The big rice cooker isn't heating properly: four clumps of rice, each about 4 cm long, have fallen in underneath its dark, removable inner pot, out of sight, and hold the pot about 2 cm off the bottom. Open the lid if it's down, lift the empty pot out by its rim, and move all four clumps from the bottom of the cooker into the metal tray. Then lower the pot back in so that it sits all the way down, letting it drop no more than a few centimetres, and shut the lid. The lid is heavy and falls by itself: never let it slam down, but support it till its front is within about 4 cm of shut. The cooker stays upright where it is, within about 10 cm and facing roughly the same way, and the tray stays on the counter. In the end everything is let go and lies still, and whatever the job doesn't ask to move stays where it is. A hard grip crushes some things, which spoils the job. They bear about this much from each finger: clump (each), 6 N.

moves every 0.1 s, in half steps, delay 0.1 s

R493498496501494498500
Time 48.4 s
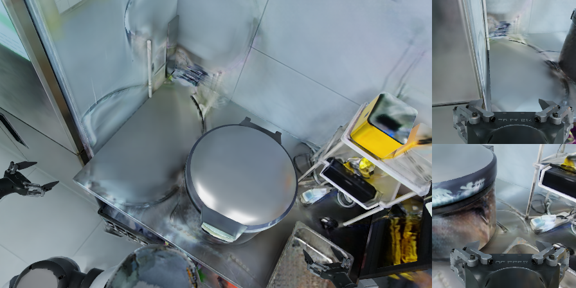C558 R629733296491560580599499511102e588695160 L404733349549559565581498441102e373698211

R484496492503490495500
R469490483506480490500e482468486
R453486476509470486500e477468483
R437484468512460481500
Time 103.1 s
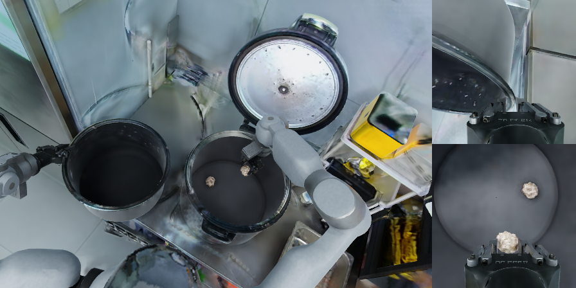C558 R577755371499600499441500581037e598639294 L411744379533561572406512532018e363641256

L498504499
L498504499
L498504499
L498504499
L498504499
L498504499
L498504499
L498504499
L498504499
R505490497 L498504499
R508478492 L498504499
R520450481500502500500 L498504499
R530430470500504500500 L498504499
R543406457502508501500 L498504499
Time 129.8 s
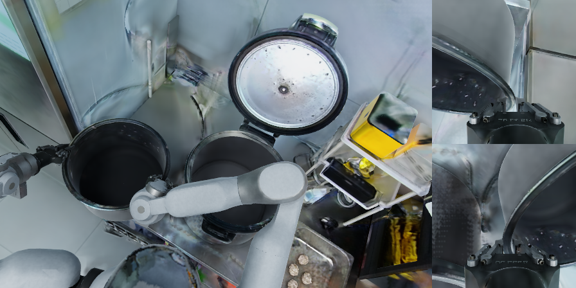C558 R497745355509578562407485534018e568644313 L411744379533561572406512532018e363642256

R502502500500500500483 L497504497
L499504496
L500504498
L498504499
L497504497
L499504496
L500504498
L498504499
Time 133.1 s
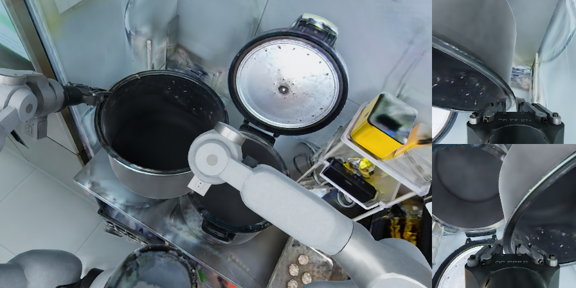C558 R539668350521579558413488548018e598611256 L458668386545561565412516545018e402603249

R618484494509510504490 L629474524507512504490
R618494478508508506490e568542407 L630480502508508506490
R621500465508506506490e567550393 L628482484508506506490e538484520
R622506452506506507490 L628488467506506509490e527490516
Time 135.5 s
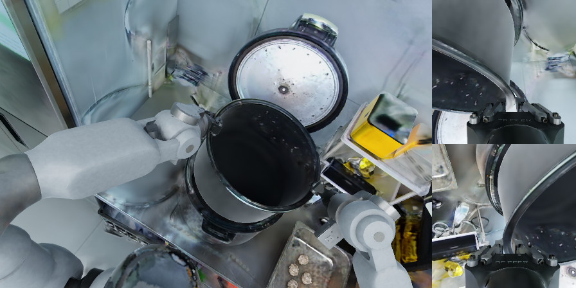C558 R606681329514578561421472555018e631664213 L530667373541564564417499555018e427594273

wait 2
R504504507 L502504508
R506508515 L506508515
R505516511 L503516512e485510547
R502522501 L501522504e475514549
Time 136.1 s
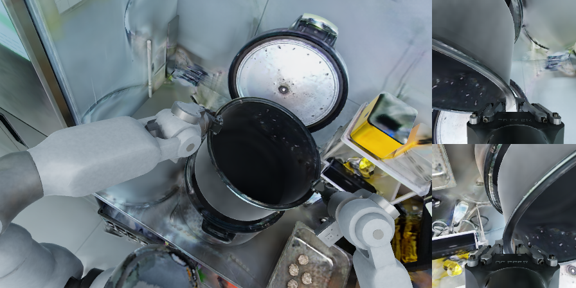C558 R607681331515577562421471555018e631664213 L531668375542564565417498555018e427595276

R499532496502500500490 L500530498
R499540496e502532489 L499538496502500500490
R502532493e502524489 L503532495e491510531
R508520490 L508522492e492510535
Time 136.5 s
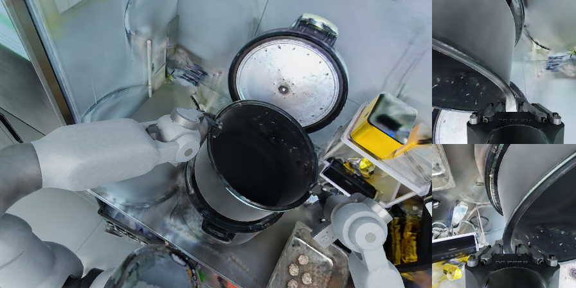C558 R607687331515577562421471554018e632669212 L532673375542563566416499555018e425596282

R510512491 L511516493
R509508494500500498490 L507516496
R501510498499500494490 L498528499497500497490
R496512499496500491490 L492540500497500495490e474518539
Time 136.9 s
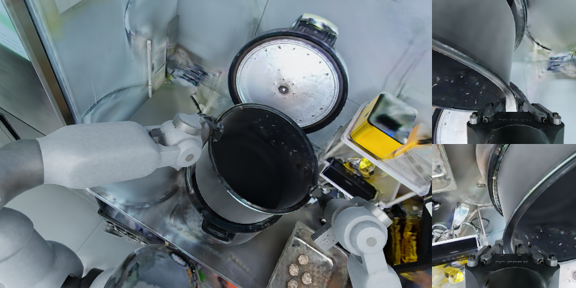C558 R608689330515576563421470554018e632670211 L533674374543562566416499555018e422598287

R488516501495500487490e486430483 L480558503494500491490e461526551
R482516504494500485490e476402479 L476566504491500490490
R480524503494500485490 L474576502491502490490
R478538503492500485490 L474586504493502489490
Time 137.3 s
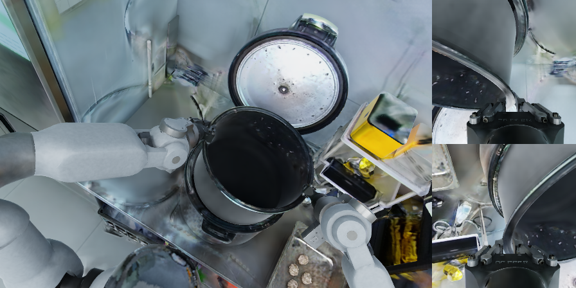C558 R605691331521576561420478555018e629660210 L529684376548560564417508555018e417602294

R482566502493500489490 L478602501492500494490
R486584501494498493490e498488507 L484608500
R489600497e507516504 L489610497
R494604493 L494610493e528530565
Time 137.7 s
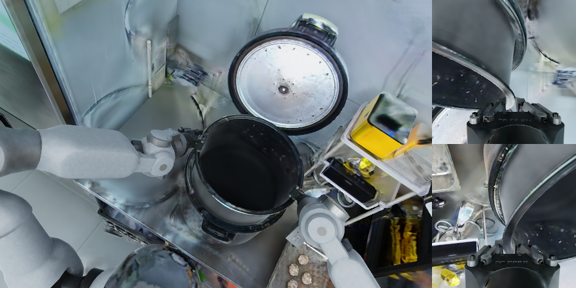C558 R603705333525576560418484555018e629657211 L526703377550559563417512555018e417607304

R494598493 L495600495e528532563
R492590494 L495590495
R492572494 L495572497
R492558494e503504503 L495558497
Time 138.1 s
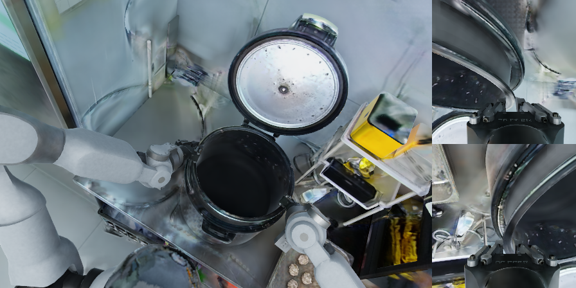C558 R603721333525577559418484555018e631663212 L526719377550560562417512555018e422612313

R493538496e499490502 L495538497
R495526495 L496528499
R495516497 L496518499
R495512497 L498514499
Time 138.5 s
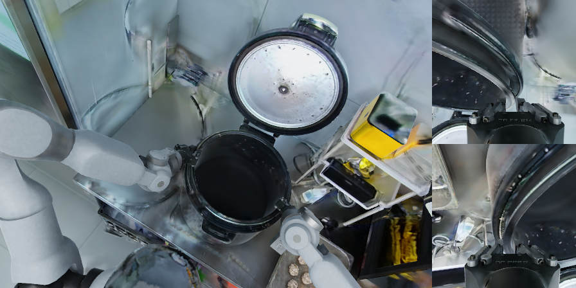C558 R602726333525577559418484555018e631663213 L525724377550560562417512555018e425614317

R495508497 L498510499
R495506497 L498508499e498506507
R495504497 L498506499
R495504497 L498506499
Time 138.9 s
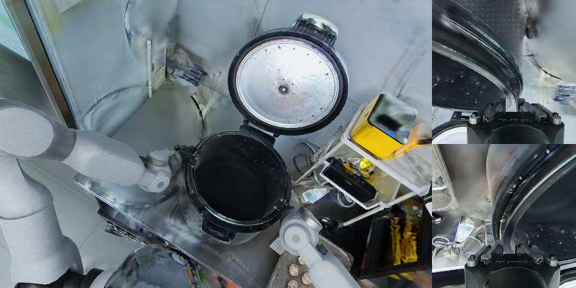C558 R602727332525577559418484556018e631663213 L525725377550560562417512555018e425614317

R497502497 L498504499
R497502497 L498504499
hold
Re498492500
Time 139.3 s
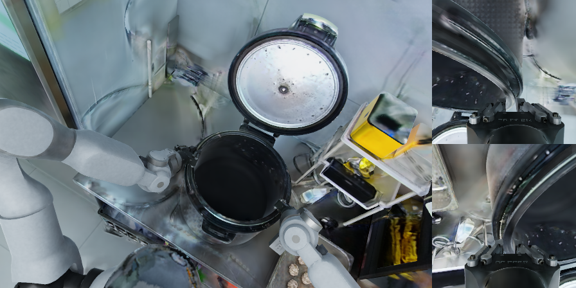C558 R602727332525577559418484556018e631663213 L525725377550560562417512555018e425615317

Re498492500
hold
hold
hold
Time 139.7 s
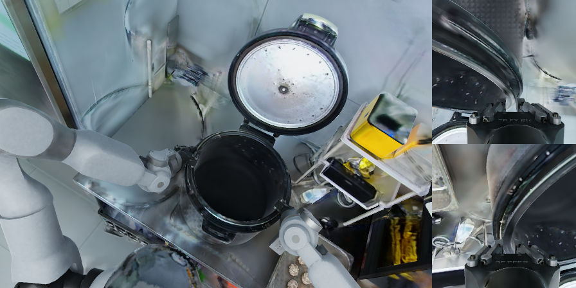C558 R602727332525577559418484555018e631663213 L525725377550561562417512555018e425615318

R498502500500500500505 L498500500500500500518
R500500500 L496500501500500500518
R500500500500500500523 L498500500500500500521
R501496504502500500522 L506502492500504500511
R497500503500500502517 L506502492500504500505
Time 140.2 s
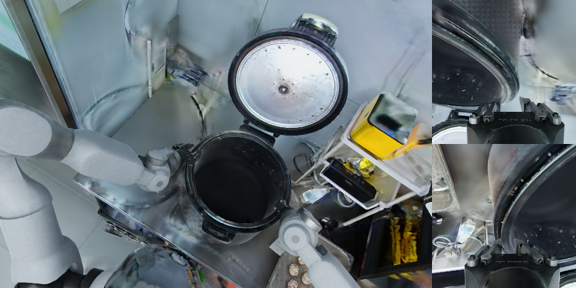C558 R602727332525577559418485555035e631663213 L524725378549560563417512554039e424615317

R498504499500500502505 L503504495
L501504496
R498504499e499492502 L499504496
Re499486502
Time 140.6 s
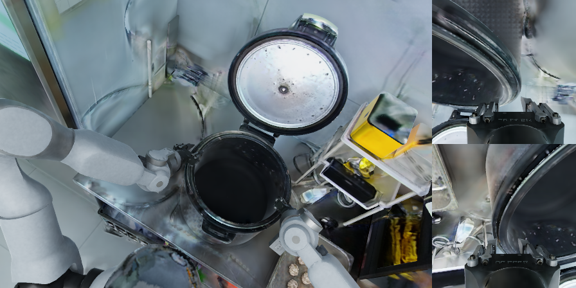C558 R602727332525577559418483555039e631663212 L524725377550560563417512555040e424615317

R502490500 L500494500
R500478500 L500484502
R504436509502504501505 L499462504
R506406515505506505505 L499444504
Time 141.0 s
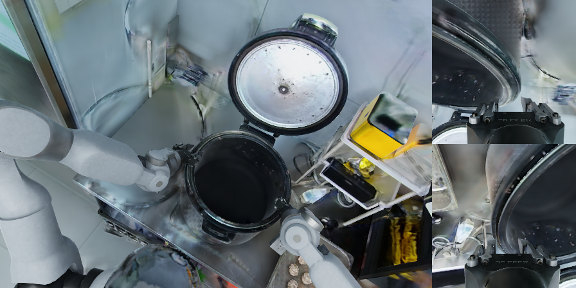C558 R601723332524578558419483556041e630661212 L524723377549561562417511555040e422613315

R510382526518514516509e494498485 L485434508501498498506
R507376531527522528506e500522482 L470434505501498498506
R504374540535528541509 L447448500
R504374542537530544506 L429466496e406514453
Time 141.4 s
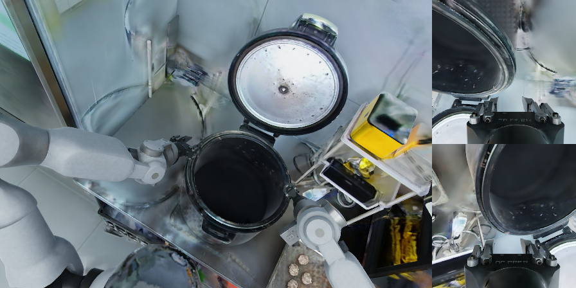C558 R601700337518573566433460562050e629660210 L518710378550560563417511555045e411612307

R506380544536530549508 L419480495e398526453
R505384546534528549506 L416484493
R508390550531526552509 L426488491
R510396549529524553506 L437488493
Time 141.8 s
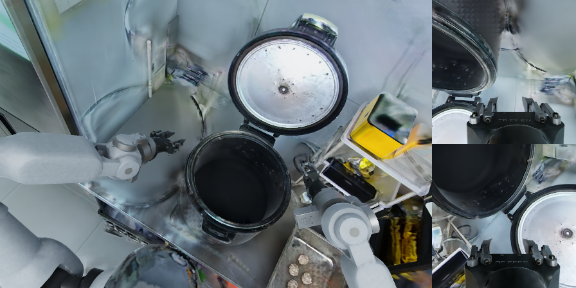C558 R601678346507561579467427559059e630662210 L502707377549560563417511554045e394616297

R513400553528524555509 L458492496
R511404555526522556506 L473494498
R514410560524520556509 L489498497
R517414562522518556506
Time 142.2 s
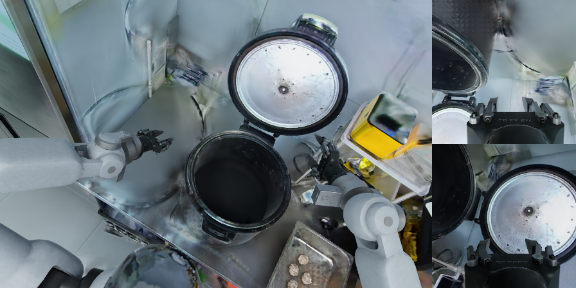C558 R601659357497546589509412546069e630658212 L496706376549560563417512554045e386619291

R519420563520514559508
R518422566518512559506e504482532
R521428571517510562509
R520430573515508562506
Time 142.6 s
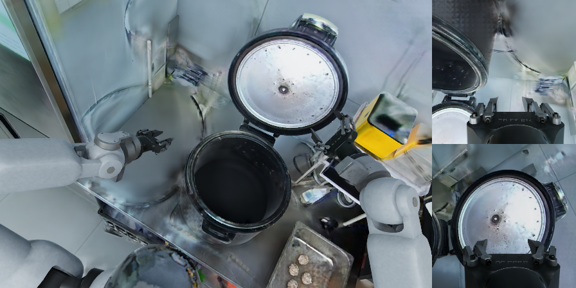C558 R602643370486530594551420533078e630654218 L496706376549560563417512554045e386619291

R523438577513506561508
R521440579513504561506
R524446585511502561509
R525450587509498562506
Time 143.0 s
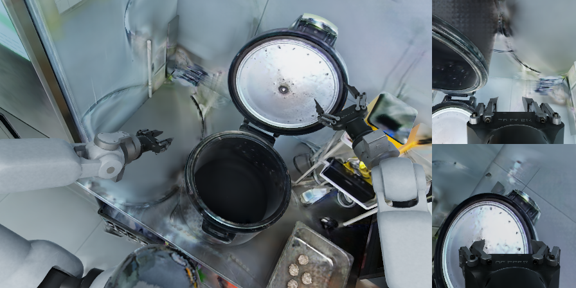C558 R604630385477513596582449527087e629649228 L496706376550560563417512554045e386619291

R526454590507496562508
R529458594505494563506
R527464594503492557509
R526468592503490555506
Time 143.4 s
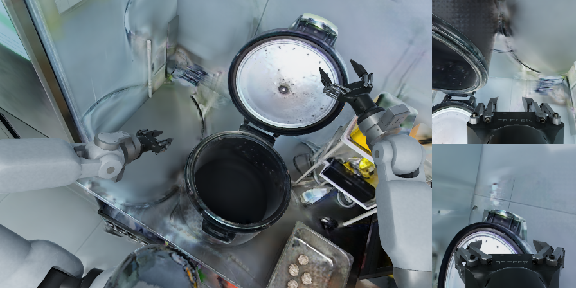C558 R607621403468496595594489532096e628645243 L496706376550560563417512554045e386619291

R521480569502492541505
R520490549502496524500
R511492522500500510500
R506496509
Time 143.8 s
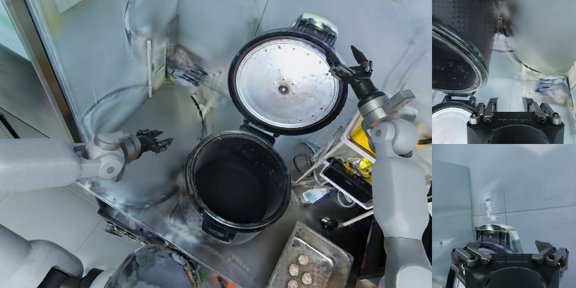C558 R609618413465488593593509536101e626645254 L496706376550560563417512554045e386619291

R502496501
R502496501
hold
hold
